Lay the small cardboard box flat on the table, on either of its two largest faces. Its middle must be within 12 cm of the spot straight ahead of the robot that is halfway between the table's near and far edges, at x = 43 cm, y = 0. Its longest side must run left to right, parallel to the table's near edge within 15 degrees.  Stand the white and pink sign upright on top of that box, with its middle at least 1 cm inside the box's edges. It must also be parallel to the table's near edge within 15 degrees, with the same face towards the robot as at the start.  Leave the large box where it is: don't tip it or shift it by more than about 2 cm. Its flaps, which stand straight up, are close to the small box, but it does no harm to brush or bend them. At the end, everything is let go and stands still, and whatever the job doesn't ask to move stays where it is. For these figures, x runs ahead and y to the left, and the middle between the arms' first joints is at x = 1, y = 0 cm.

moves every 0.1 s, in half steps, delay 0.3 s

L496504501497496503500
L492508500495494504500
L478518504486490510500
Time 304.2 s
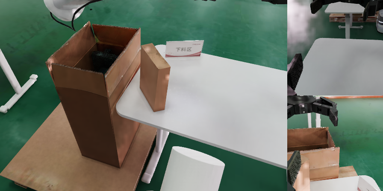C546 R585567438417511554554495584098e658568335 L561570438598513482482505402097e442568413

L470526505479488514500
L460532506474488516500
L454538505470488519500e462452476
L452538506469486522500e462446478
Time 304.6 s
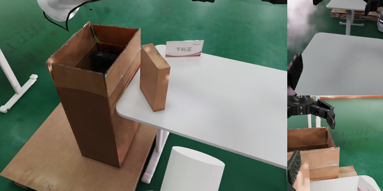C546 R585567438417511554554495584098e658568335 L558573438598516486486497401097e438566410

L452534508469486522500
L454532505471486521500
L455534503471486523500
L455532503471486523500
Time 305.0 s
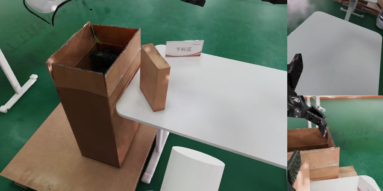C546 R585567438417511554554495584098e658568335 L549580439596527490497474404097e431558405

L455532503472488525500
L457530502474488524500
L459528504476486524500
L461528503474486526500
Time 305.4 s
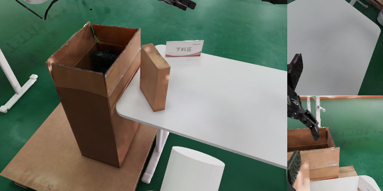C546 R585567438417511554554495584098e658568335 L540587440590542492515451414097e428551404

L461526501474486526500
L465524502478486525500e505476515
L465526502476484526500e508476519
L466522504479484527500
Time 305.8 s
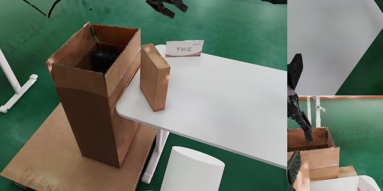C546 R585567438417511554554495584098e658568335 L533592441583554492531440426097e428547406

L470524503479484527500
L471524500479484527500
L471524500481484527500
L471520502481484527500
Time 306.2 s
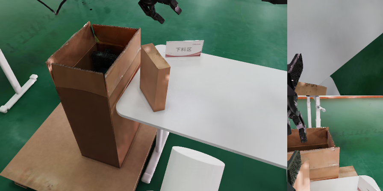C546 R585567438417511554554495584098e658568335 L526597442573568491552436443097e430543410

L473520502481482528500
L474520504483480528500
L473520502483482528500
L473522502483480528500
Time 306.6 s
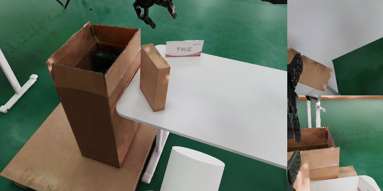C546 R585567438417511554554495584098e658568335 L519602442558580488573442465097e434536416

L478520502486480529500
L477522501488480529500
L478522502488478529500
L478524502488478529500
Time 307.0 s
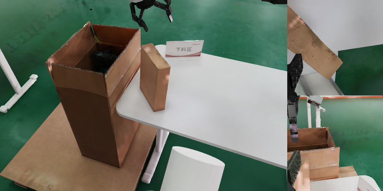C546 R585567438417511554554495584098e658568335 L514607443543589485588455484097e439528421

L480524502490478528500
L482524501491476528500e537462520
L482524501491474528500e539458518
L494512502496486516500
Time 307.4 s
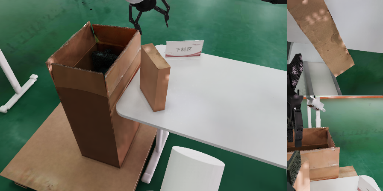C546 R585567438417511554554495584098e658568335 L510612443529594483596471502097e445523425

L496512501498488513500
L494516502496482516500
L494516502498484515500e528470509
L498512501498492509500e519468501
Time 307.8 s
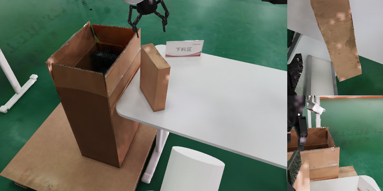C546 R585567438417511554554495584098e658568335 L507616443517597481597486518097e451517429

L501508502496492507500
L501512502492486509500
L498514499493486511500
L496512495492490509500e537478512
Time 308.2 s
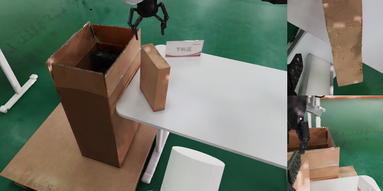C546 R585567438417511554554495584098e658568335 L506619444510598481596496528097e456513431

L499508496492494507500e538474510
L503502503497496503500
hold
hold
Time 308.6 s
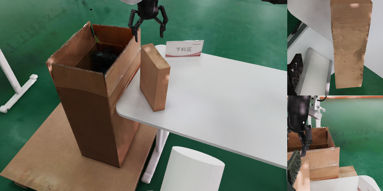C546 R585567438417511554554495584098e658568335 L505621444506597475593504537097e462511433

hold
L505510503501500502500
L507520504503498503500
L506542500505498503486
L505558496505498503486
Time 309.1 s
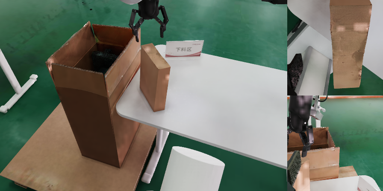C546 R585567438417511554554495584098e658568335 L506622444505597475593504537097e464510434

L502558493502498501481e506506505
L502550493500500500488e507504504
L503528495500500500493
L503518495500502500495
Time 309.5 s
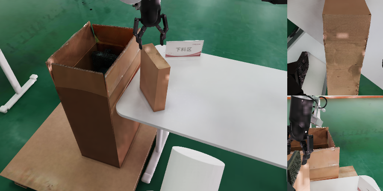C546 R585567438417511554554495584098e658568335 L507630444504597478592505539084e465511435

L501516496
L499514496500500500460
L499506498500500500460
L498502501500500500468
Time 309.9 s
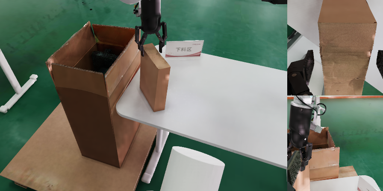C546 R585567438417511554554495584098e658568335 L508636443504598478592505538074e466512435

L498502501500500500483e508490500
L498490499500500500485e510480497
L500476500501500502485
L502468499500500500485
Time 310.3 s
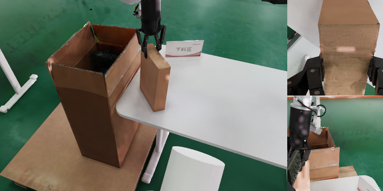C546 R585567438417511554554495584098e658568335 L508637442504598478592504538045e466512435

L502468499
L500480500
L502492499
hold
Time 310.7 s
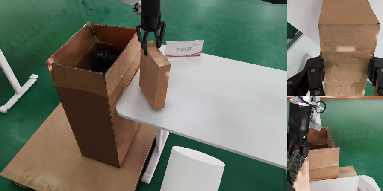C546 R585567438417511554554495584098e658568335 L507632442504598478592505538045e467508434

hold
L512496497499502496490
L521496494498506492490
L540496488497510484490
L555496482495514476490
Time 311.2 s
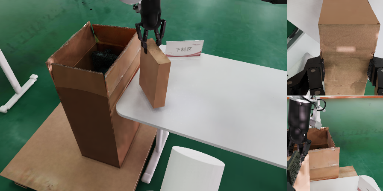C546 R585567438417511554554495584098e658568335 L508631442504598478592504538045e466508434

L569496480495516470490
L574498482497516470490
L551500489500512479490
L551504489500512479490
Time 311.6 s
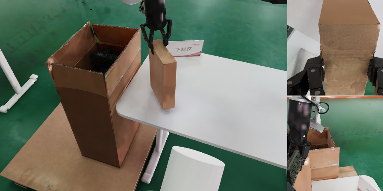C546 R585567438417511554554495584098e658568335 L517630440514596476595493529045e464510434

L566506489500516473490
L553504490499510477490
L553506495502508479490
L565510493505514474490
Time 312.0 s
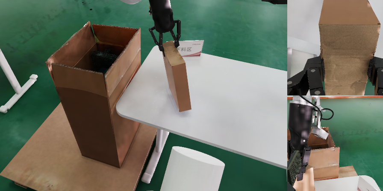C546 R585567438417511554554495584098e658568335 L528630437528592473596476518045e461515434

L556508492501510477490
L555512494502508479490
L566518497507510475490
L562516496506508477490
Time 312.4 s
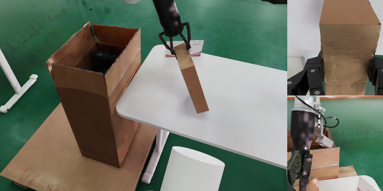C546 R585567438417511554554495584098e658568335 L540632435540587472591460508045e458522435

L558518498502510479490
L567522501501514475490
L563522496499512477490
L561524488498512480490
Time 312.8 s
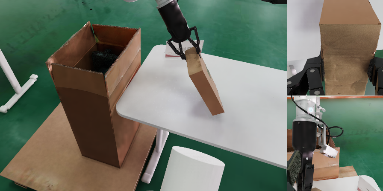C546 R585567438417511554554495584098e658568335 L552636435553580471583445498046e459532436

L565528493500512479490
L558526493499510482490
L549526490497510484490
L548528492497510484490
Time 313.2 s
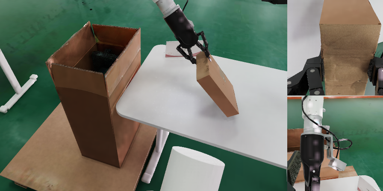C546 R585567438417511554554495584098e658568335 L563640435561572467574434490046e464542438

L539528491497508488490
L530524489498506492490
L510528493498500494514
L495534497497494497505
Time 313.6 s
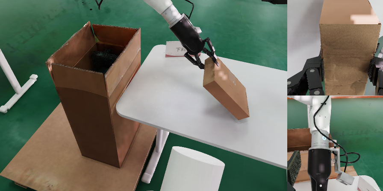C546 R585567438417511554554495584098e658568335 L572647436566566464566426485046e473554439

L478550502498488501513
L474556510500484500508
L476560509500482500518
L479560508498482501513
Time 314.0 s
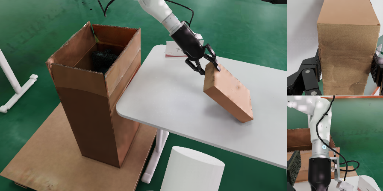C546 R585567438417511554554495584098e658568335 L573653435568563463563424486054e475561437

L487556506500486500517
L492556507500486500511
L497544505500490500512
L501536502498492501507
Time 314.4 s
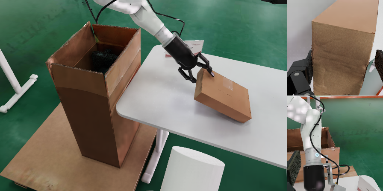C546 R585567438417511554554495584098e658568335 L569665437572563471565424493073e470567433

L504530501499494498509
L502532499499494498506
L489526499
L484516501498496501500
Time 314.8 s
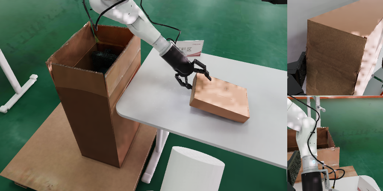C546 R585567438417511554554495584098e658568335 L568674438573564477565424498086e469573430

L478508502
L473504506
L465500508500498500500
L462494507e480504489
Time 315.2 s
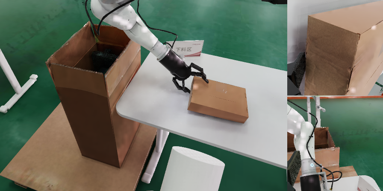C546 R585567438417511554554495584098e658568335 L565679439574564479565424500091e470577428

L462478507
L466464504
L479460506
L482468510
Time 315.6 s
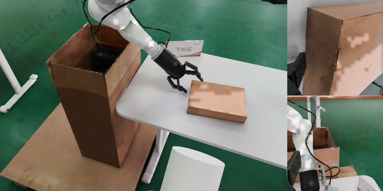C546 R585567438417511554554495584098e658568335 L558677440574564479565424501091e466576427

L488486503
L493498504
L496504499
L496504499
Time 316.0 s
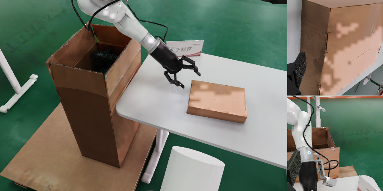C546 R585567438417511554554495584098e658568335 L556670441575563479565424501091e461572427

L496504499
L496504499
L496504501
L496504501
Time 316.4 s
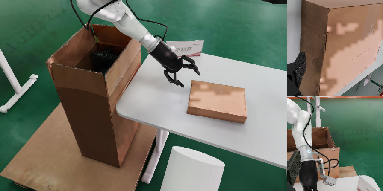C546 R585567438417511554554495584098e658568335 L556670441575563479565424500091e460571427

L498502499
L499502496
hold
L496504501
L498502499
L498502499
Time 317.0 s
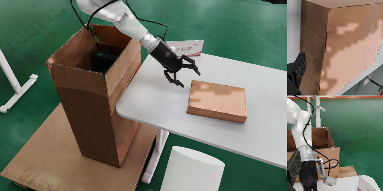C546 R585567438417511554554495584098e658568335 L556670441575563479565424500091e460571427

L496502499
L496504501
L496504501
L496504501
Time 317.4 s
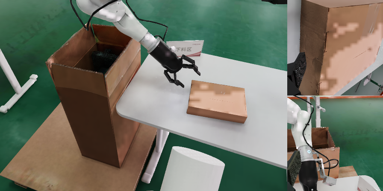C546 R585567438417511554554495584098e658568335 L556670441575563479565424500091e460571427

L499502498
L501500496
L501500496
hold
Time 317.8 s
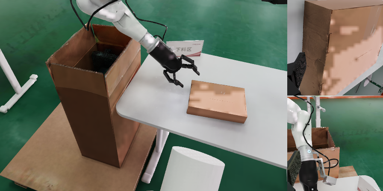C546 R585567438417511554554495584098e658568335 L555670442574564480565424501091e460571427

L496504501
L496504501
L495498504502502501500
L495492504507504502500
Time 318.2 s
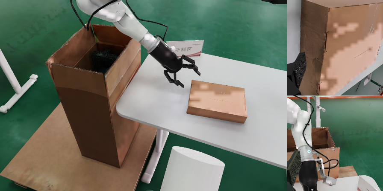C546 R585567438417511554554495584098e658568335 L555670441574563479565424500091e460570427

L493478512516510504500
L487470520523516508500
L484460538529520508500
L483454547532522509500
L479454556532522509500
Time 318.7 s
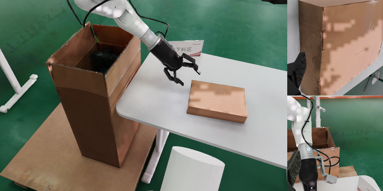C546 R585567438417511554554495584098e658568335 L555666442571567480567426488091e457565428

L481454564532524509500
L481462564530522510500
L489464560528522509500
L491476540519516507500
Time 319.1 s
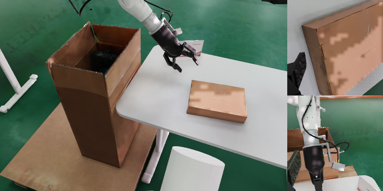C546 R585567438417511554554495584098e658568335 L552657451565575485567434465091e456555431

L492480544519516507500
L487480554523520508500
L492480550520516504500
L494484550518516505491
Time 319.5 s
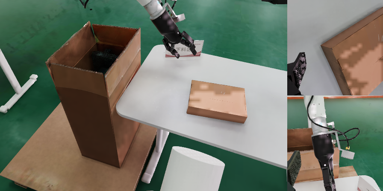C546 R585567438417511554554495584098e658568335 L549651463559580490565446446091e458548434

L490488559523518508491
L497486553521514506493
L497490553521516506493
L492494565523520508494
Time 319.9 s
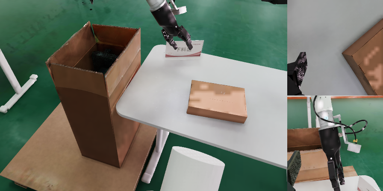C546 R585567438417511554554495584098e658568335 L547648473554584496559458431087e463545437

L496494549518514505495
L499498546518516505492
L495504560528522509494
L498502542518512505500
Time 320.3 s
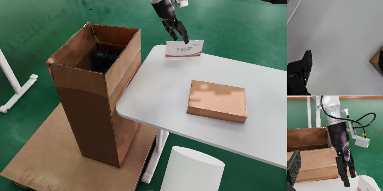C546 R585567438417511554554495584098e658568335 L545645486550587504551474418077e468543440

L501506537518514505493
L496510543521516506493
L498510536518514505495
L498512528516512506493
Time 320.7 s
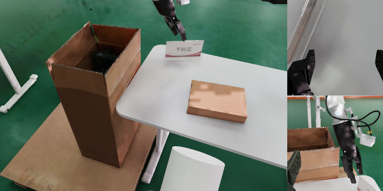C546 R585567438417511554554495584098e658568335 L544646495547587510543487410071e471542441

L499514525516514506494
L498514521516514506500
L497514518514508504500
L498508509507504502500
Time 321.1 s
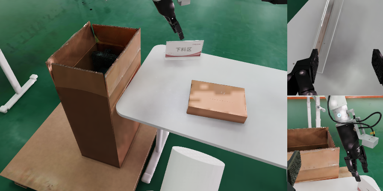C546 R585567438417511554554495584098e658568335 L543648502545587517533501406063e472543441

L493510506507506504500
L496512507512510505500
L498514507514512504500
L492512509509508503500
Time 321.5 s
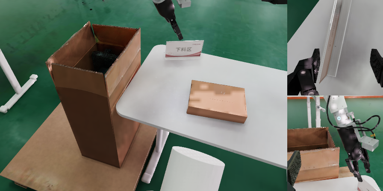C546 R585567438417511554554495584098e658568335 L543650505544587522527511404061e470544440

L495510504507506502500
L497510503509506503500
L496510499507504502500
L496506499
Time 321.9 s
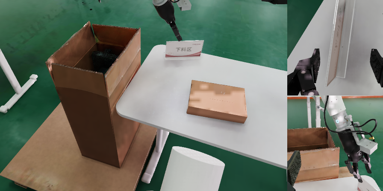C546 R585567438417511554554495584098e658568335 L543651506544586526521518404061e469545440

L496502501
hold
hold
L507514504
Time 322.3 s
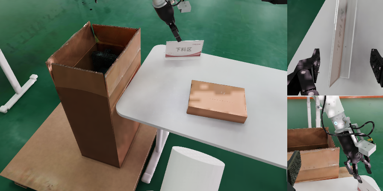C546 R585567438417511554554495584098e658568335 L543652507544585528518522404061e467545439

L515524508
L528544510498500501493
L538556514498500501493
L530540504498500501495
L530538502498500499493
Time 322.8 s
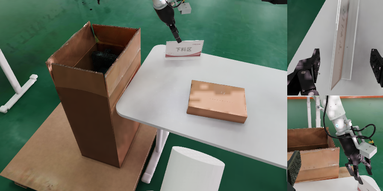C546 R585567438417511554554495584098e658568335 L544656509543586528519522404060e470548440

L527544515499500498494
L526546503498500499493
L527530494
L514514498500500500460
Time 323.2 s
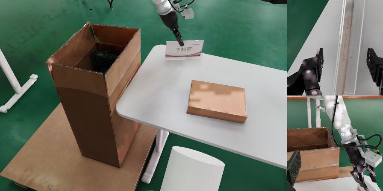C546 R585567438417511554554495584098e658568335 L549664512543586529519522404051e480554441

L507506496500500500460
L503504497500502500464
L496504501500500500484
L501504496
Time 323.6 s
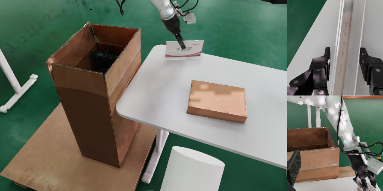C546 R585567438417511554554495584098e658568335 L553669512543586528519522404016e487558440

L505502494
L498492499
L496482499
L500458500496502499497
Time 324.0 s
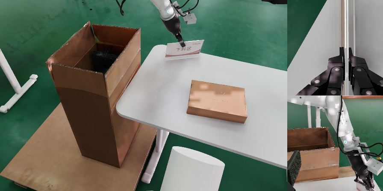C546 R585567438417511554554495584098e658568335 L553669512544586528519522404003e487558441

L500442500493504498497
L512432492493504496497
L517434480493506496497
L510452485495504497497
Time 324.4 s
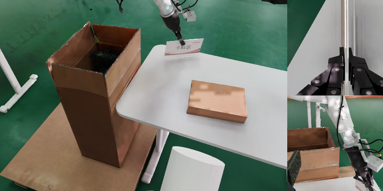C546 R585567438417511554554495584098e658568335 L551663512544586525518519403003e486554442

L503470491496502499497
L500488492
L505494496
L506498498
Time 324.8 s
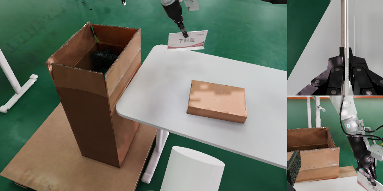C546 R585567438417511554554495584098e658568335 L554653509546586521516515402003e487549443

L506500498
L504498499
L503498497
L504498499
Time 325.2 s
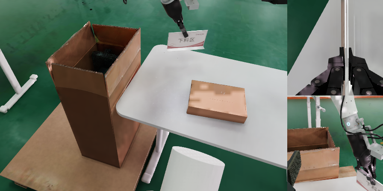C546 R585567438417511554554495584098e658568335 L553652509546587520515514402003e487548443

hold
hold
L505498496
L505498496
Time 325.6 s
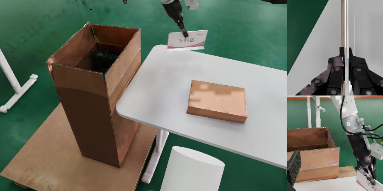C546 R585567438417511554554495584098e658568335 L553652509546587520515514402003e487548443

hold
L497500505
L502498491
L510496476500504500497
